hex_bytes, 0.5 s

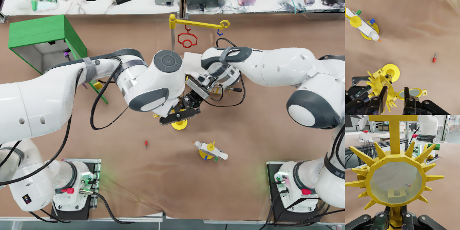R 11 941 315, -66 35 -67, -71 0 70, 17. L -22 779 275, 0 100 -4, -96 -1 -28, 28. Camera 1051, -2 95 32, 100 2 0

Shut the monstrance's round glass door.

800800800800800800FFC5D292982C82394E6F0ACC
